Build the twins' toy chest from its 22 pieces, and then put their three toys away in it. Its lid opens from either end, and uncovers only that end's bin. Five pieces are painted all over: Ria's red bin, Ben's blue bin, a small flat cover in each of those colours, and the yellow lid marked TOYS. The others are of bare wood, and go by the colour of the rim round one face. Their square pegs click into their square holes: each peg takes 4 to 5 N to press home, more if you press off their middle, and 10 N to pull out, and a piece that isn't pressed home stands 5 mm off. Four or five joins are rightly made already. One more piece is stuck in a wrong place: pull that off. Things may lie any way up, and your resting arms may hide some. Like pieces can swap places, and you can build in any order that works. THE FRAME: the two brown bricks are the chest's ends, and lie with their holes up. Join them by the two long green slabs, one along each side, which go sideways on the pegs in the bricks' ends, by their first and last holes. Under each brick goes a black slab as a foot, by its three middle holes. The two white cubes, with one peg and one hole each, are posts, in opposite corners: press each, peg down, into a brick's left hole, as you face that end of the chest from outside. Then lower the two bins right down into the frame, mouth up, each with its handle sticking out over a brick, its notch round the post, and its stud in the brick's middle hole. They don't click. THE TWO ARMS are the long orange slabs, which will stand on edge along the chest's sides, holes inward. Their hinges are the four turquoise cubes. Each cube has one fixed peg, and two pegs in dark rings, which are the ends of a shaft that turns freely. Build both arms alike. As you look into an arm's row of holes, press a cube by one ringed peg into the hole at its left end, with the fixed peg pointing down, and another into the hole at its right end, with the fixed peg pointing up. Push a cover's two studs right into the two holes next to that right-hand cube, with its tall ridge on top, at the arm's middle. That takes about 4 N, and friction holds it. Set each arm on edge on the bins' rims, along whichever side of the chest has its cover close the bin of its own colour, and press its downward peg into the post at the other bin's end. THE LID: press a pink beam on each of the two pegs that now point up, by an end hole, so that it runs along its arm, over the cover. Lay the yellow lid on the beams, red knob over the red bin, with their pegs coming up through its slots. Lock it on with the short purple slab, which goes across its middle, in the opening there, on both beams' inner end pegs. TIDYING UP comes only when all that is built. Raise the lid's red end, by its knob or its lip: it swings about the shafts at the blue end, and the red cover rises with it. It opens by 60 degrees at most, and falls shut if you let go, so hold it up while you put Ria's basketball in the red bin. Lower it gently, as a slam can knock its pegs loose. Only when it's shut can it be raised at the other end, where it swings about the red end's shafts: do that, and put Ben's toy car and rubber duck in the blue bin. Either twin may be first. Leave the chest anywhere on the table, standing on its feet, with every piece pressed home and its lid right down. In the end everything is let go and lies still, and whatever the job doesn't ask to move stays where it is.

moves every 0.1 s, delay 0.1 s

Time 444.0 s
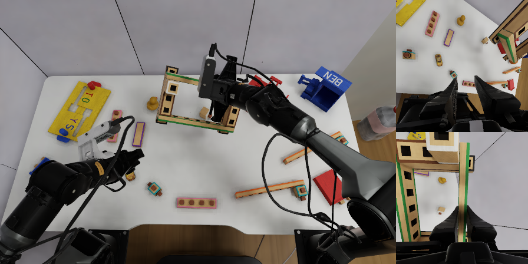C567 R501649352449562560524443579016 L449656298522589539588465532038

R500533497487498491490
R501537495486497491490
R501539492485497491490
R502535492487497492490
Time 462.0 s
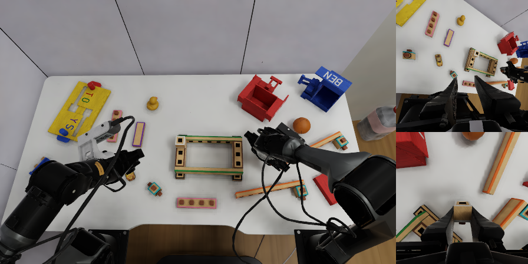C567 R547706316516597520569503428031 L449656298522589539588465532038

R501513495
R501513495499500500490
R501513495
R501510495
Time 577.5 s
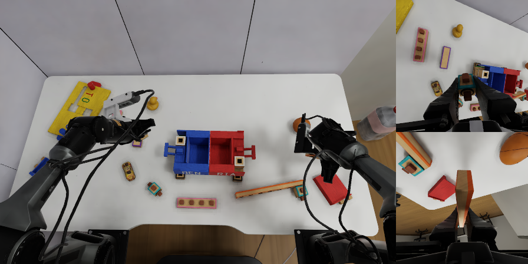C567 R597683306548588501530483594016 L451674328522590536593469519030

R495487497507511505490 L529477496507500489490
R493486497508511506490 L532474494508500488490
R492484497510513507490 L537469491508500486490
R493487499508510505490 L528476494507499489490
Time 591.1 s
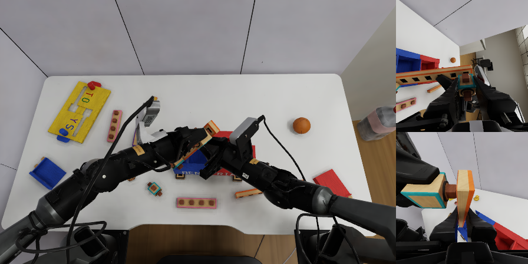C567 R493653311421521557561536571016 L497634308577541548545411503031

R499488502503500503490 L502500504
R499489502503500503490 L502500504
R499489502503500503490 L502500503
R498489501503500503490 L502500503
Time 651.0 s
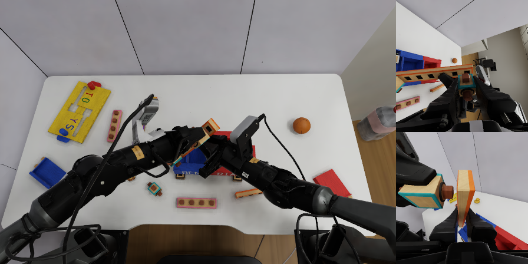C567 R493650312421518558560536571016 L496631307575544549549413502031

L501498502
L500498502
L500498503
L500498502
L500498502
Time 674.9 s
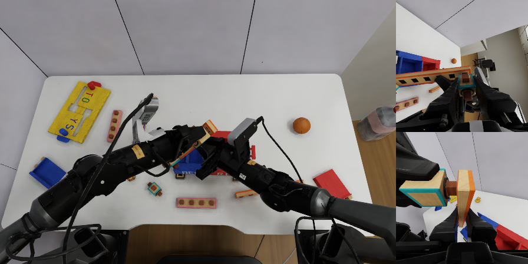C567 R491650310421519559561538569016 L496630308575543549549413502031

R497497496
R497497497
R497497497
R497497497
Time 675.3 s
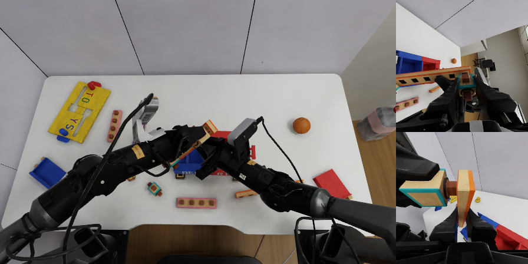C567 R491650310421519559561538569016 L496630308575543549549413502031

R497497497
R498498498
R498499498
R499499499
R499498500
R500498500
R500498500
R500497500
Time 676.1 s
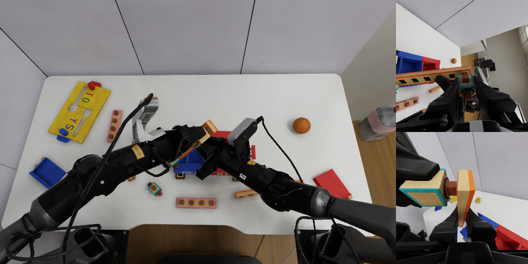C567 R491650310421518559561538570016 L496630307575543549549413502031

R500497500
R501496500
R501496500
R500496500
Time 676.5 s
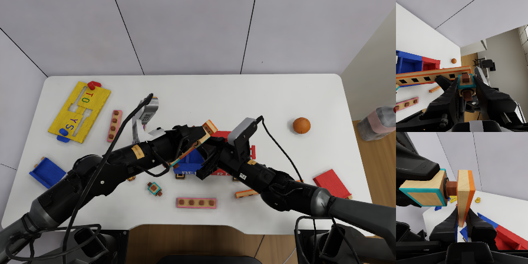C567 R491650310421518558561537570016 L496630308575543549549413502031

R500495501
R500495501
R500495501
R499496500
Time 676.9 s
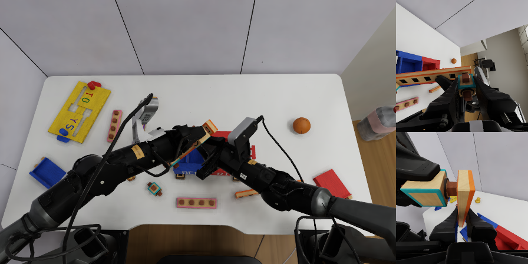C567 R492650310421518558561537571016 L496630308576543549548413502031

R499496500
R498497499
R497498498
R497498497
R496499496
R497499497
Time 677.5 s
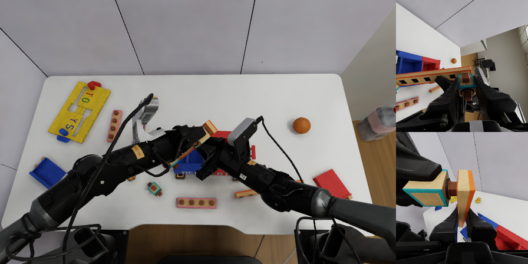C567 R491650310421518558560537571016 L496630307576543549549413502031

hold
hold
hold
R497496498502499500490 L500502502
R494492494504498500490 L500505503500499501490
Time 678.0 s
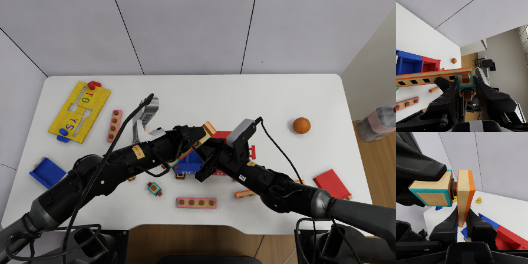C567 R491649309420518558560537571016 L496630307576543549549413502031

R490489491506496500490 L500507505
R488486489507495500490 L500509508500498502490
R486483487509494500490 L500510509500498502490
R484480484511492500490 L500510511500497502490
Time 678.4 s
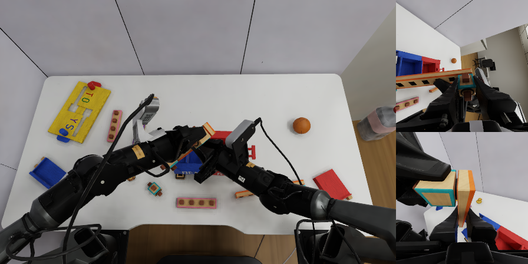C567 R490649309420517558560536571016 L496630307576543549549413502031

R483479483511492500490 L499509511501497501490
R482479483511491500490 L499509511500497501490
R482479483512491500490 L499509511501497501490
R483479483511491500490 L499509511500497501490
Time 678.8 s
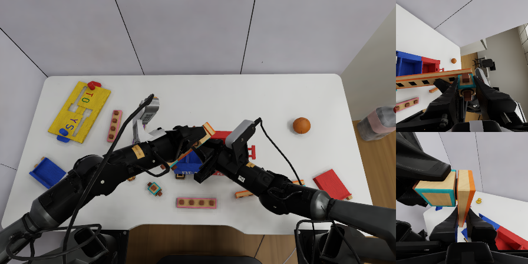C567 R490649309421517558560536571016 L496630307576543549549413501031

R487484487508494500490 L499507508
R490489490506495500490 L498505505500498501490
R492491492505496500490 L498503504
R494493494503497500490 L498502503501499501490
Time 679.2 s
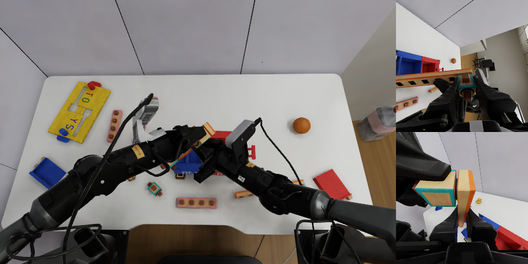C567 R490649309421517559560536571016 L496630307576543549548412502031

R495495496503498500490 L498502502
R497496497502498500490 L499502501
R498497499501499500490 L499502501501500501490
R500499500500500500490 L499502500
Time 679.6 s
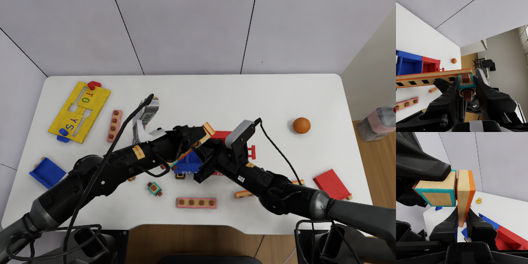C567 R490649309421518558560536571016 L496630307575543549549413502031

R501500502500500501490 L499501499
R502501502499500500490
R501501502
R501501502
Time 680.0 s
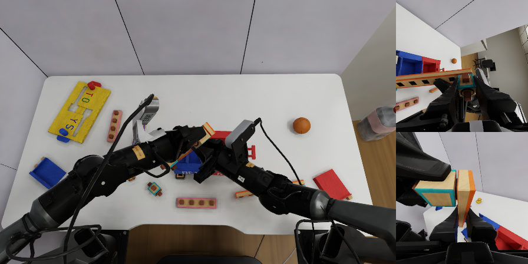C567 R490649309421518558560536571016 L496630307575543550549413502031

R502501502
R502501502
R502501502
R502501502
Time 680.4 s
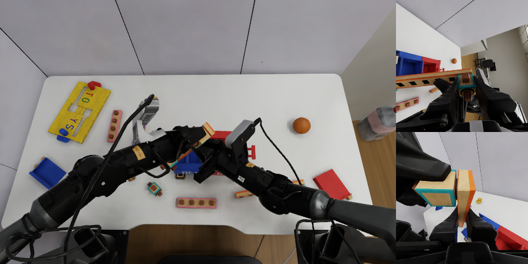C567 R490649309421518558560536571016 L496630307575543550549413502031

R502501502
R502501502
R502501502 L500500499500501500524
R502501502 L500500499500501500524
R502500502 L500500500500501500519
R502501503
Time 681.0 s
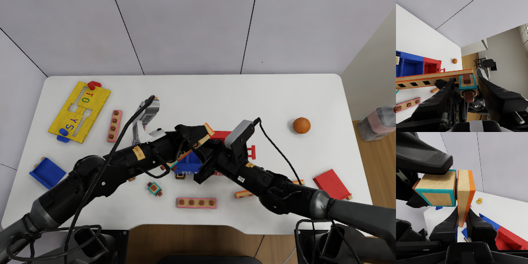C567 R490649308420517557559535572016 L496631307575544550550413501052

R502501502 L501498499
R502501502 L501498499
R502502502
R502502503 L489492493
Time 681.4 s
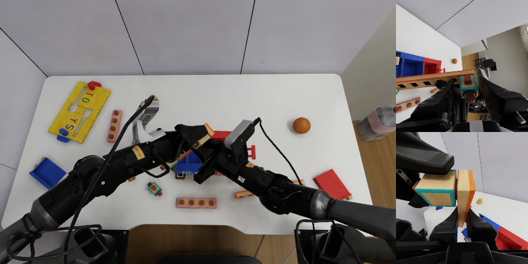C567 R490649308420517557559535573016 L496631308575544550550413501053

R502502503 L477486486
R502502502 L478486485
R501502502 L478491502502496501480
R502502502 L478497519504492503480
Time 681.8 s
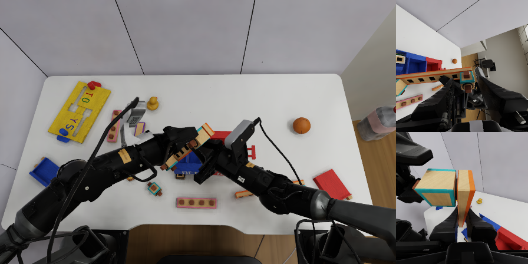C567 R490649308420517557559535573016 L490628305575543551549413501048

R502502503 L475500530505489504490
R502502503 L474502534506488504500
R502502503 L475504536507488505500
R502502503 L476507537507488506500
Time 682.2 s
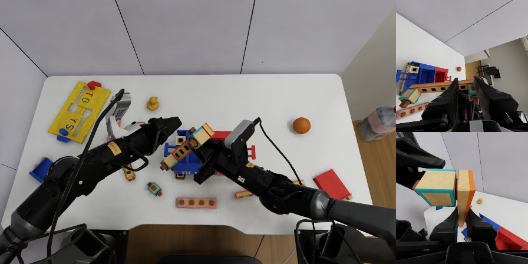C567 R490649308420517557559535573016 L481628314566543562553415503034

R502502502 L484505526504492504500
R501502502 L482506525504492505500
R502502502 L478508527504491505500
R502502503 L473510532505489506500
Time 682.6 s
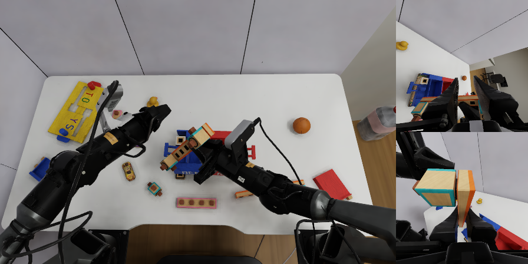C567 R490649308420517557559535573016 L474631323556543570557418505034

R502502503 L481507524504492505500
R502502503 L480508522503492505500
R502502503 L475510523503491506500
R502502503 L469514527503489507500
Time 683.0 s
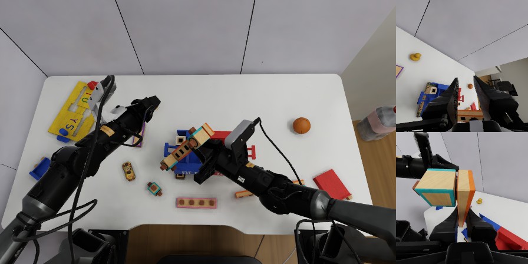C567 R490649308420517557559535573016 L466634331546544577561421508034

R501502502 L478510520502493505500
R501502502 L477510518502493506500
R502502502 L473512518502492506500
R502502502 L466516521502490507500
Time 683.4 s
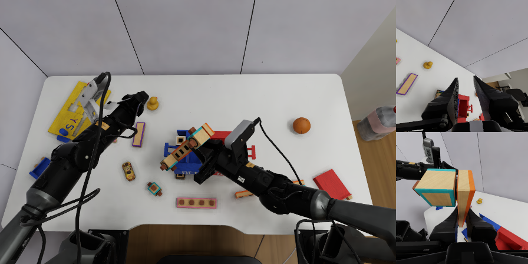C567 R490649308420517557559535573016 L457639337535545582566426513034

R502502502 L475511515502493505500
R501502502 L475512513501493505500
R501502502 L471514513501492506500
R501502502 L464518515500490507500
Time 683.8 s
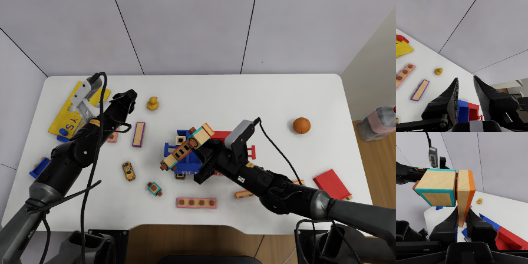C567 R490649308420517557559535573016 L447644342524546585570431518034

R502502502 L474512511500493505500
R502502502 L474513509500493505500
R501502502 L470515508500492505500
R501502502 L463520509499491507500
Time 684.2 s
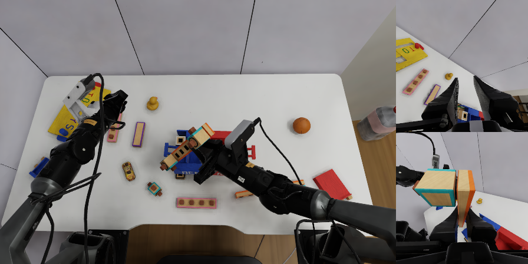C567 R490649308420517557559535573016 L437649345513548587573436525034

R501502502 L473514507500494505500
R501502502 L473514504499494505500
R501501502 L469516503499493506500
R501501502 L462520502498492506500
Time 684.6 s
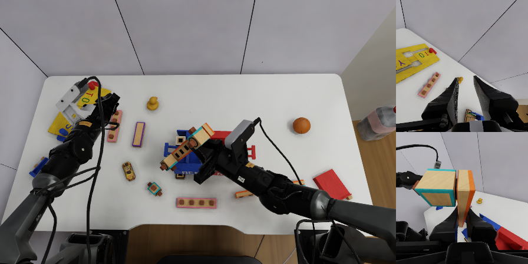C567 R490649308420517557559535572016 L427655346502550586575442532034

R501501502 L473514502499494504500
R501502501 L473514500499494504500
R501502501 L470516498498493505500
L463521496497492507500
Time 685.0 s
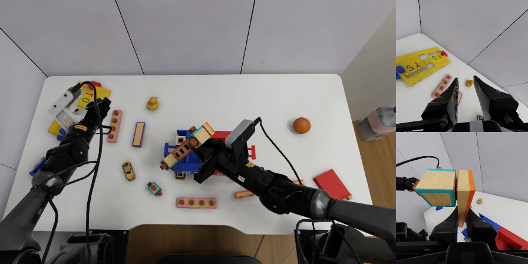C567 R490649309420517558560536572016 L417661345492552585576448539034

L473515498498494505500
L473515496498494505500
L470516493498494506500
L465520490496493508500
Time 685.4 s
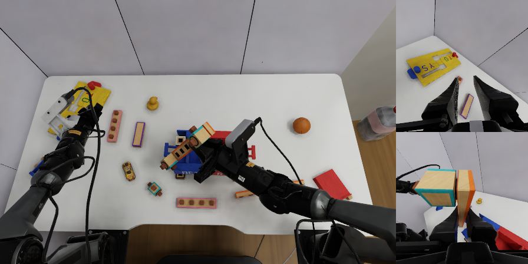C567 R490649309420517558560536572016 L407667342482554582575454547034

L475515493497495506500
L475515491497495506500
L471517488497493505500
L465521484496492506500
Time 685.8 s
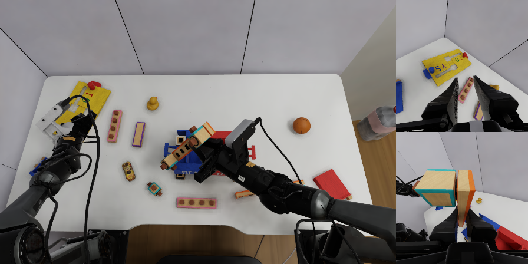C567 R490649309420518558560536572016 L398673338474556578576461553034

L475514489497494505500
L477514487496495505500
L474515484495494506500
L468520478494492506500
